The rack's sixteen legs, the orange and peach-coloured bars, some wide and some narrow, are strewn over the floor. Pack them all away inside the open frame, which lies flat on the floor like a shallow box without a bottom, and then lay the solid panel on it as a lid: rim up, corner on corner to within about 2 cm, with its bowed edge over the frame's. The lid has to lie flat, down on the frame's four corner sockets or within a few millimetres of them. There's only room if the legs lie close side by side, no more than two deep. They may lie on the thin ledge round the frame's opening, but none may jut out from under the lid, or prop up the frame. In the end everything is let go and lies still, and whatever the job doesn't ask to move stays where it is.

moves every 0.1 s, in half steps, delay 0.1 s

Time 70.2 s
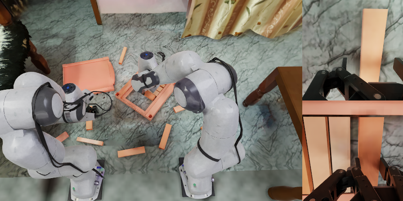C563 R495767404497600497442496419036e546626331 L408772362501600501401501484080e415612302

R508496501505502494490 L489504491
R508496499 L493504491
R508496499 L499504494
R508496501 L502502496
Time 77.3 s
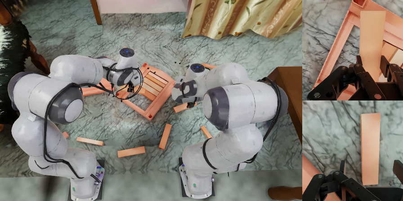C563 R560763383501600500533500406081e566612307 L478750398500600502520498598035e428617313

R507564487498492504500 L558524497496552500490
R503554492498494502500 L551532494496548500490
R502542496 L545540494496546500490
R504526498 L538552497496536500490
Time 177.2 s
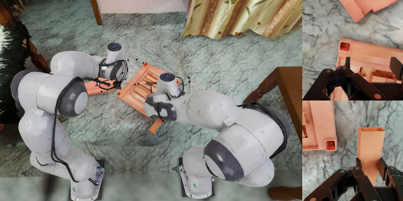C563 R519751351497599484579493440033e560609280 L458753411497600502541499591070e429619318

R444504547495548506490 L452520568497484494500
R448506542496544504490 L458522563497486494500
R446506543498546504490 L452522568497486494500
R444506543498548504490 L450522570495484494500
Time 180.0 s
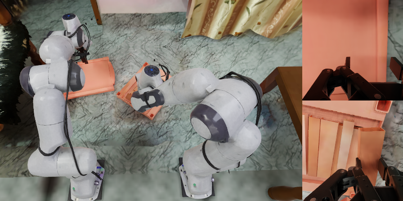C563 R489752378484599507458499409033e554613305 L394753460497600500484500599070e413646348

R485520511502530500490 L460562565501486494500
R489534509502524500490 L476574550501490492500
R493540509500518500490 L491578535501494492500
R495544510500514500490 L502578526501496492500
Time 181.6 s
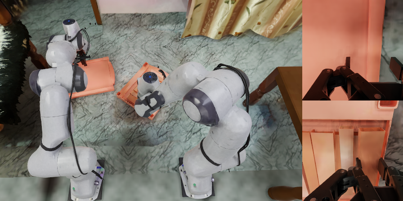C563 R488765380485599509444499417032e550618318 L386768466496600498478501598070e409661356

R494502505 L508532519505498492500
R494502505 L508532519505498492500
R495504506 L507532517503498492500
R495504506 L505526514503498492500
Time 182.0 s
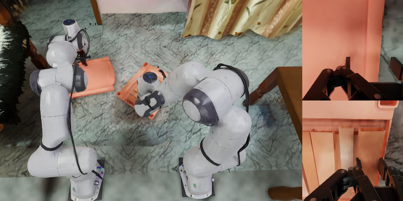C563 R488765380485598509444499417032e550618318 L387769467497600499478500597070e409662356

R496504504 L505522512503498494500
R496504504 L503520510503498494500
R496504504 L503520510503498494500
R496504504 L503520510503498494500
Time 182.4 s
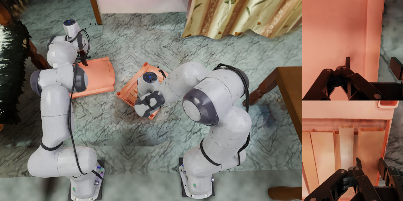C563 R488765380485598509444499417032e550618318 L387770468497600499478500597070e409663357

R496504504 L503520510503498494500
R494504503 L503520510503498494500
R496502504 L503520510503498494500
R498502504 L501520508
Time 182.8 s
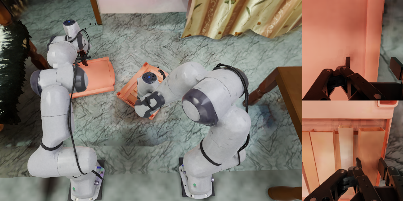C563 R488765380486598510442500418032e550618318 L387770468498600499477500597070e409663357

L501516508
L502508504
L502502504
L504498502
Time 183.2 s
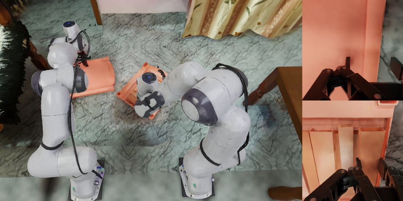C563 R488765380486598510442500418032e550618318 L387773469499600500476500597070e409665357

L504496502
hold
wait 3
R500500500500500500514
R500500500500500500513
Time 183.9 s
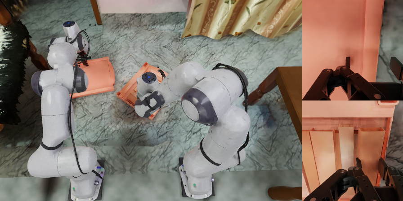C563 R488765381486598510442500419032e550618318 L387772469499600500476500597070e409665357

R500500500500500500513
R500500500500500500510
hold
hold
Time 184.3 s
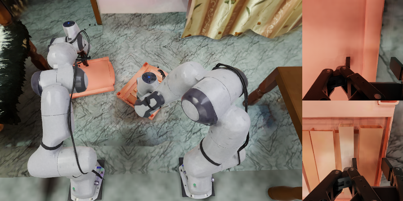C563 R488765381486598510442500419045e550618318 L387772469500600500476500597070e409665357

hold
hold
hold
hold
hold
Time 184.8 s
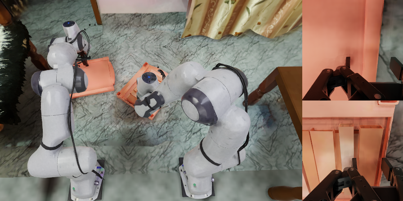C563 R488765381486598510442500419045e550618318 L388772469500600500477500597070e409665357

R500486498
R500470498
R514444499
R530420497498500498500
R561412493498500496535
R585410491497498494535
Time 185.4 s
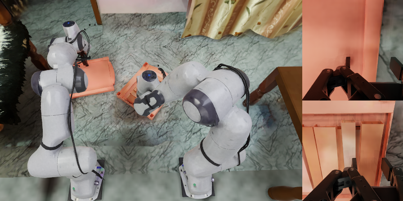C563 R488761383485598510441500419046e551617316 L388772469500600500477500597070e409665357

R602420485497498494535
R586442475496498496523
R589452470496498496511
R593460468496496496500
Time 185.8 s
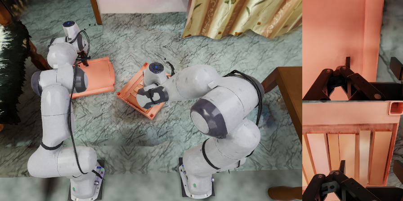C563 R498752385488599509441500419081e555613306 L388772469500600500477500597070e409665357

R605460471496496496500
R589464474
R593464474496498498500
R593464472
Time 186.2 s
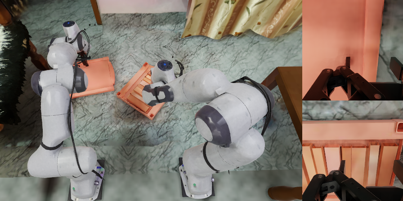C563 R510749385490599509441501419081e558611300 L388772469500600500477500597070e409665357

R601464471494498497500
R583468471
R585468471
R587468469496496500500
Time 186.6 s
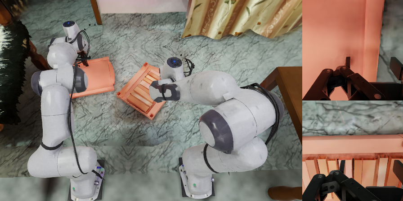C563 R522746385493600507441501419081e560610294 L388772469500600500477500597070e409665357

R597468468496496500500
R581472469
R583472469496496500500
R585472467496496498500
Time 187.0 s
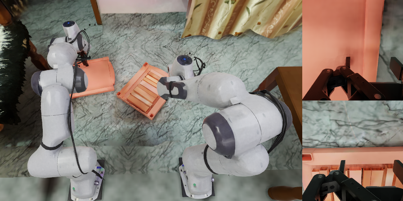C563 R534744385494600506440501420081e562609290 L388772469500600500477500597070e409665357

R595472468496496498500
R581474469498496498500
R585474469498494496500
R589474468496494496500
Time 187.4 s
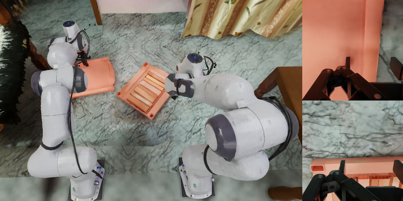C563 R546742385495600504440500420081e564609287 L388772469500600500477500597070e409665357

R597474466496494496500
R603474467496494496500
R601474467496494496500
R583476467496494496500
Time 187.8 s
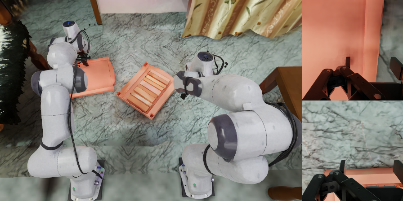C563 R560740385497600503439501420081e565609285 L388772469500600500477500597070e409665357

R569478466496492498500
R557478469496492498500
R549480470498492500500
R538480473498494500500
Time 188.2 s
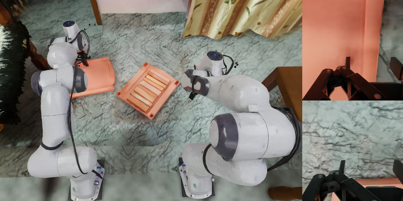C563 R570739384499600502440501420081e566609284 L388772469500600500477500597070e409665357

R532480473498494500500
R526480474498494500500
R524480474498492500500
R524480476498492500500
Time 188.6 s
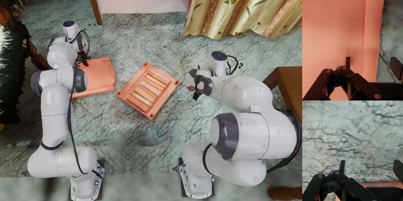C563 R575738383500600501439501421081e567609283 L388772469500600500477500597070e409665357

R520480476498492500500
R520478478498494500500
R520478478498494500500
R516478477498494502500
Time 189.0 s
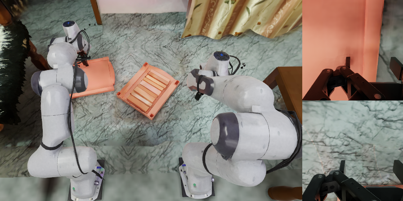C563 R578738383501600501440501420081e567609283 L388772469500600500477500597070e409665357

R512480479498492502500
R506480480498492502500
R504480480498492502500
R502480480498494502500
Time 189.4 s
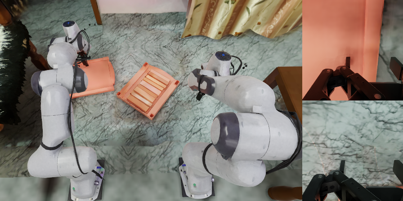C563 R579738382501600501440501420081e567609283 L388772469500600500477500597070e409665357

R502480480498494502500
R502480480498494502500
R502480482498494502500
R502480482498494502500
R501482484
R501486486
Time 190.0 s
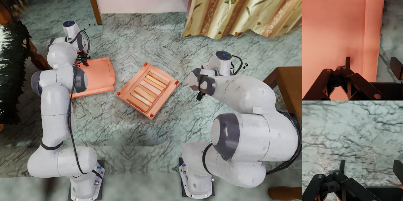C563 R579737382501600500440500420081e567609282 L388772469500600500477500597070e409665357

R499488486
R499490486
R499490486
R499490488
R499490488
R499490490
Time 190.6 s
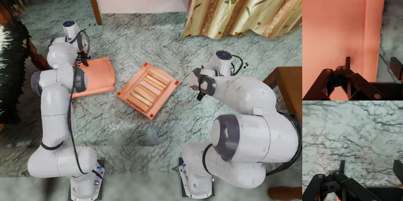C563 R580737381501600500441500419081e567609282 L388772469500600500477500597070e409665357

R499492490
R499492490
R499494492
R497496492
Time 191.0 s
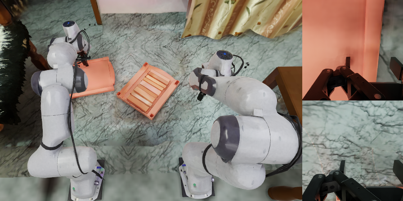C563 R580736381501600500441500419081e567609281 L388772469500600500477500597070e409665357

R497498494
R497498494
R497498494
R497498494
R497498494 L500500500500500500460
R497498494 L500500500500500500460
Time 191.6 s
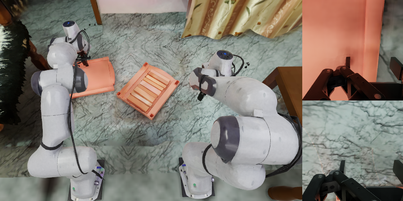C563 R580736381501600500442500419081e567609280 L388772469500600500477500597070e409665357

R495498494 L500500500500500500460
R494500495 L500500500500500500460
R494502495 L500502500500500500461
R494504495 L500504498500500500471
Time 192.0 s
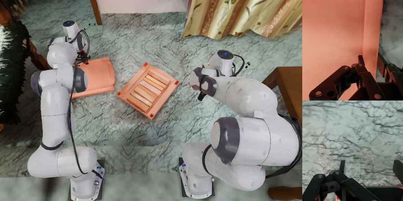C563 R580735381501600499442500419081e567609280 L388772469500600500477500597029e409665357

R494504495 L500504500500500500475
R494504495 L500504500500500500475
R494502497 L500504500500500500475
R494502499 L500504500
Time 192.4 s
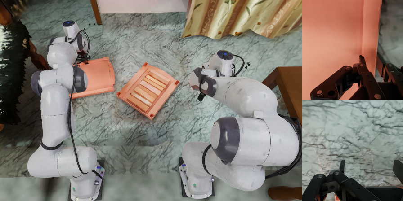C563 R580736380501600499442500419081e567609280 L388772469500600500477500597025e409665357

R496500502 L500504500
R496500502 L500504500
R496500504 L500504500
R496500504 L500490500
R496500504 L500474500
R496500504 L500444500
R496500504 L500412498
R498500504 L515378491498496500490
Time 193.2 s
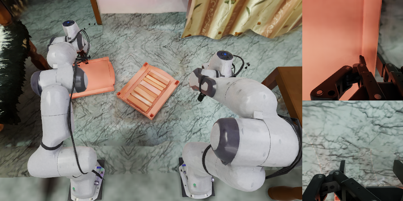C563 R580736380501600499442500419081e566609279 L388770469500600501477499597025e409664357

L529356485498492500490
L557378473498486500490
L580410463498480502490
L594442456498476502490
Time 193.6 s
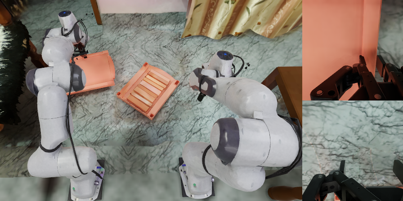C563 R580736380500600499442499419081e566609279 L391754469501600501474499597025e410655354

L572470462498482504490
L567480466500482504490
L563484469502480504490
L571484466502476504490
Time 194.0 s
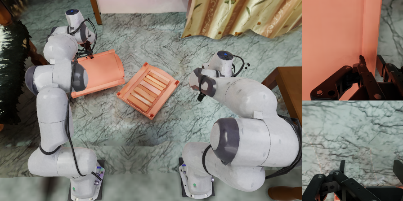C563 R580736380500600499442499419081e566609279 L404750463502600499466502594025e415647349

L554482475502480504490
L563478473501480506490
L567476474503478506490
L577478471503476506490
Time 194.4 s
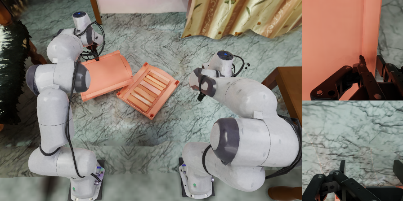C563 R580736380500600500442500419081e566609279 L413751459502600498459503591025e419644347

L558478477504482504490
L561478473504482504490
L563478473504480504490
L573480470504476504490
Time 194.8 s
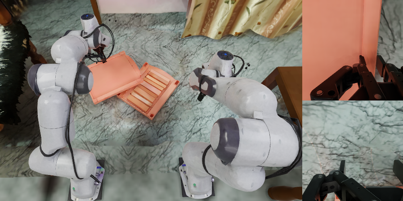C563 R580736380500600500442500419081e566609279 L425750454502600498450503587025e424640344

L558480479505482506490
L564478477505482506490
L566478476505480506490
L575478470504478504490
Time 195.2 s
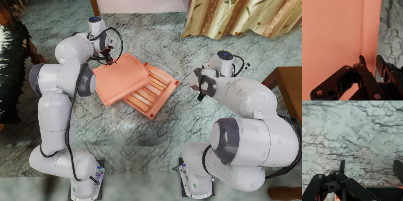C563 R580736380500600500442500419081e566609279 L435751450502600498443503582025e427637341

L556478479506482505490
L560476477506482505490
L562478477506482505490
L575478472506478505490
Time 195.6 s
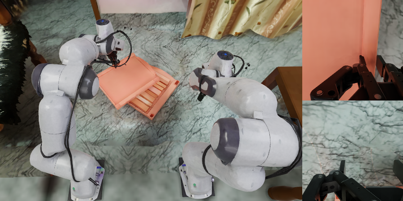C563 R580736380500600500442500419081e566609279 L446751445502600498436503577025e431634338

L558478481505484506490
L564480479505484506490
L566480478505482506490
L572482476505480506490
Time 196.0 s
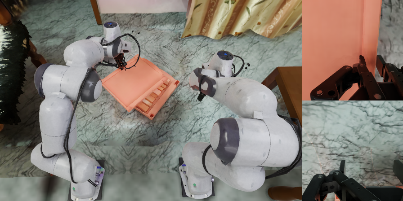C563 R580736380500600500442500419081e566609279 L456751440502600497430504571025e434633335

L581488473508478505490
L581492473508480505490
L566494480508482505490
L551502486506486505490
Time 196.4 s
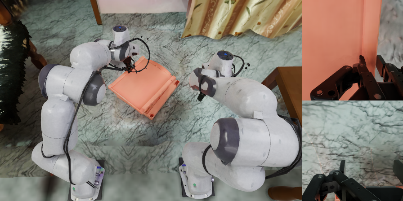C563 R580736380500600500442500419081e566609279 L468752434502600497423504564025e438632333

L539506493506488505490
L530510501508490505490
L523506508508492505490
L517510514508496505490
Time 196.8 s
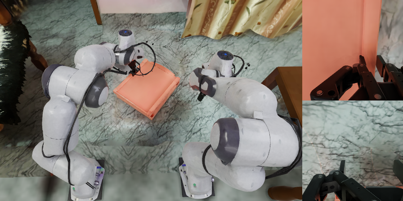C563 R580736380500600500442500419081e566609279 L474755430502600497420503560025e441632332

L513510517508498505490
L510514521508498505490
L510514523508498505490
L510512523506498505490
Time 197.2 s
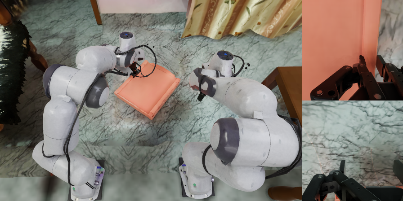C563 R580736380500600500442500419081e566609279 L474757429502600497420503559025e441632332

L512512525506498505490
L512512525506498503490
L514506527508498503490
L514502527508498503490
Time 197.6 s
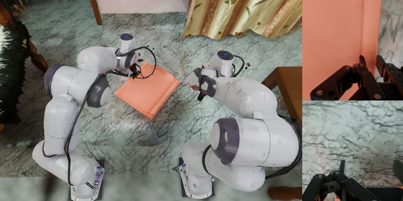C563 R580736380500600500442500419081e566609279 L474760429501600497419503559025e442633333

L514496525508498503490
L514494525506498503490
L514492523506498503490
L514492523506498503490
L514492523506498503490
L514492523506498503490
L514492523506498503490
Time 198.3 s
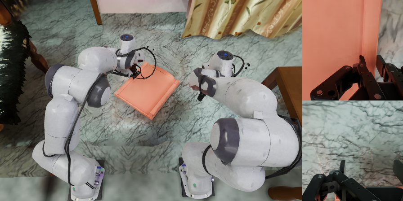C563 R580736380500600500442500419081e566609279 L474761429501600497419503559025e442634334

L514492523506500503490
L510496519
L507500515
L503504510
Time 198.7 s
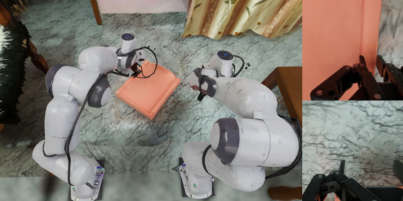C563 R580736380500600500442500419081e566609279 L475760431501600499419501559025e442634334

L501504508
L501502508
L501502508
L501502508
L501502508
L501502508
L501502508
L501502506
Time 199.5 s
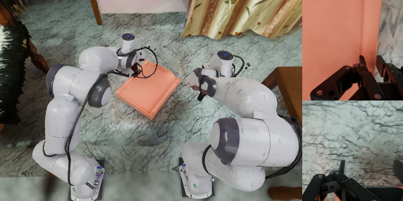C563 R580736380500600500442500419081e566609279 L475760432500600500419500559025e442634334

hold
hold
hold
hold
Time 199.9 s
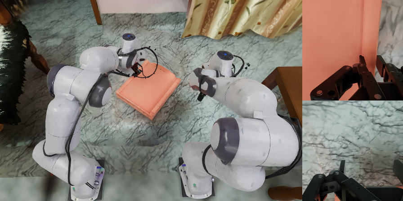C563 R580736380500600500442500419081e566609279 L476760432500600500419500559025e443635334

hold
L498498498500500500517
L498500498500500500517
L498500498500500500517
L498500498500500500512
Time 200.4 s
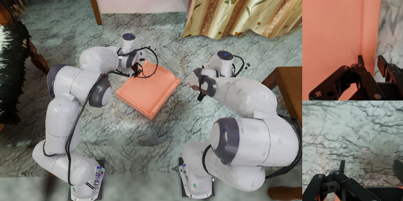C563 R580736380500600500442500419081e566609279 L476760432500600500419500559036e443635334

hold
L498502496
L496502496
L496502496
L496502496
L496502496
L496502496
L496488496
L496472496
L492442495
L486414495
L467396491498498500538
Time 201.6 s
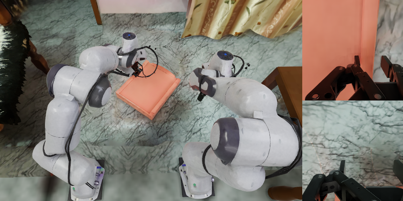C563 R580736380500600500442500419081e566609279 L476758433500600501419500559042e442634334

L449390490498498500538
L427398486498500500537
L415412483496500502525
L416434477496502502513
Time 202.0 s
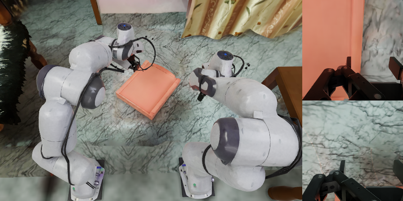C563 R580736380500600500442500419081e566609279 L470743435500600502418499557073e438629329

L428452476496504500500
L444468475496506500500
L460478474496508500500
L468482477496508500500
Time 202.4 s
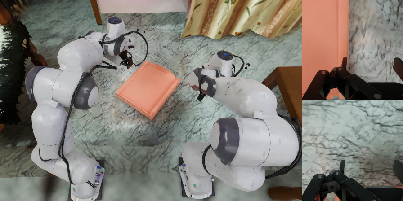C563 R580736380500600500442500419081e566609279 L461737435500600501417499556080e434625326

L472482477498508500500
L472482479498506500500
L470482479498506500500
L472482479498506498500
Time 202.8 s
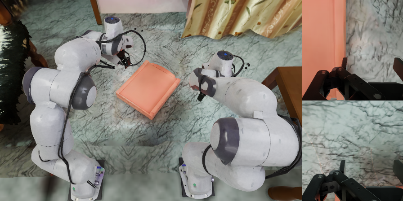C563 R580736380500600500442500419081e566609279 L457735434499600501417499556080e433624325

L474482480496508498500
L474482478496508498500
L480484478496506498500
L486486479498506498500
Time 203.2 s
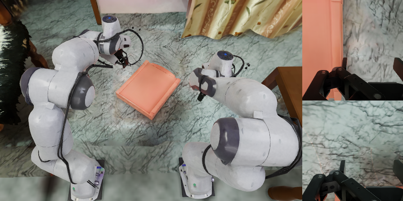C563 R580736380500600500442500419081e566609279 L454734434499600501418499557080e432623324

L490488479498506498500
L492490479498506498500
L492490481498506498500
L494490481498506498500
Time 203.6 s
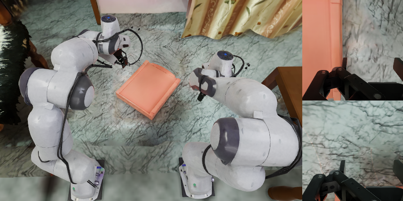C563 R580736380500600500442500419081e566609279 L454734434500600501417499556080e431623324

L494490481498506498500
L494490481498506498500
L494490481498506498500
L494490481498506498500
L493490483498506498500
L495492488
L501494492
